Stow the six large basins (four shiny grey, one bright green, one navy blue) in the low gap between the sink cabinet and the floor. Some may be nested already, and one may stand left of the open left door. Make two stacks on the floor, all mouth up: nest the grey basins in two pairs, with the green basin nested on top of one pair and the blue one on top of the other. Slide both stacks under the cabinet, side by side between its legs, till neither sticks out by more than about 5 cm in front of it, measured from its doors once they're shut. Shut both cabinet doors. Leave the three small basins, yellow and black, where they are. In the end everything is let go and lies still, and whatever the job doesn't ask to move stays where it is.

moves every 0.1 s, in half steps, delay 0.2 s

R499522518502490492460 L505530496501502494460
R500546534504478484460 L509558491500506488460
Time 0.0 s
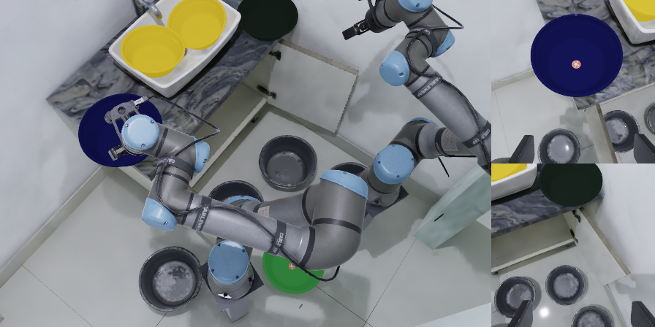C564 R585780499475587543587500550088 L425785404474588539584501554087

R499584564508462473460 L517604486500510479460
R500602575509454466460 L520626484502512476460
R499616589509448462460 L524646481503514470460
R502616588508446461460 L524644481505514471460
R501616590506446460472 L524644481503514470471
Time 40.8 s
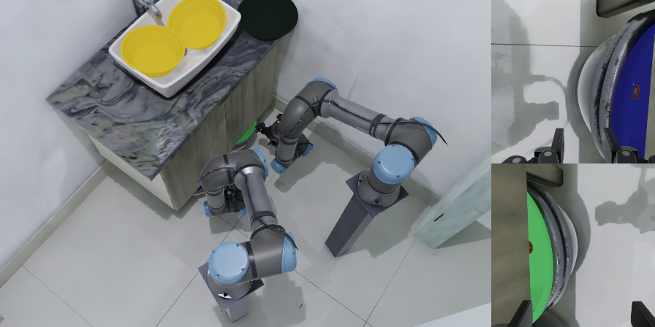C564 R522999537463589528571546447088 L472999476463589528429453553050

L509470496502500501525
L504484500500500500514
L500496504
L500496504
L498498504
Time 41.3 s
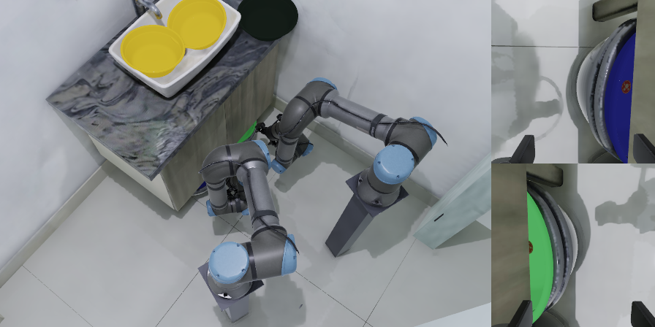C564 R522999537463589528571546447088 L474999474463588528429453553087

L498498504
hold
hold
hold
hold
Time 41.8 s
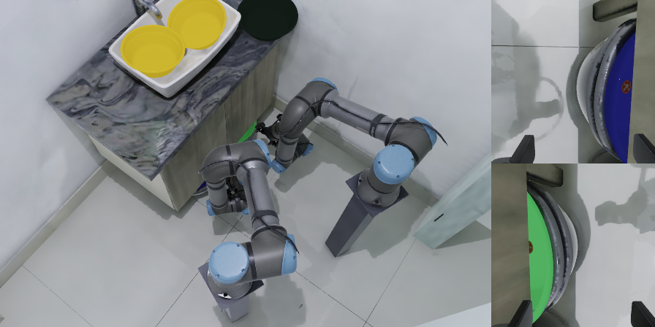C564 R522999537463589528571546447088 L474999474463588528429453553087

hold
hold
hold
hold
hold
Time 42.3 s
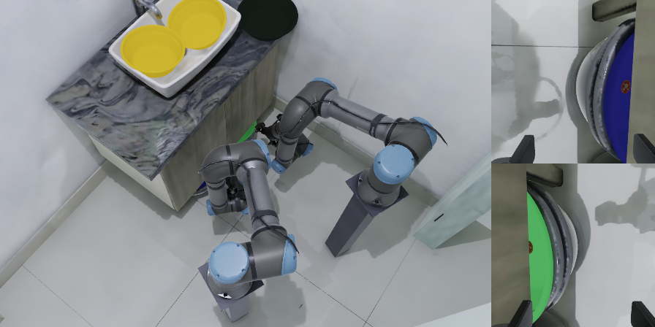C564 R522999537463589528571546447088 L474999474463588528429453553087

hold
hold
hold
hold
hold
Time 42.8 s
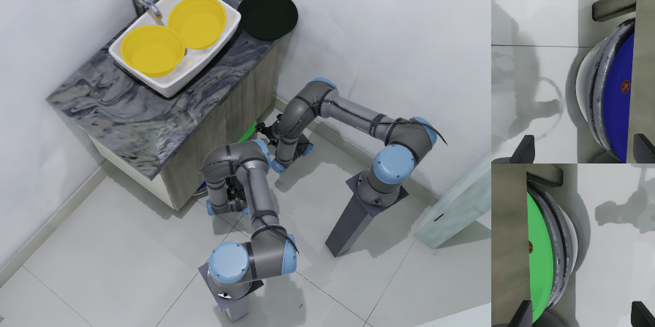C564 R522999537463589528571546447088 L474999474463588528429453553087

done
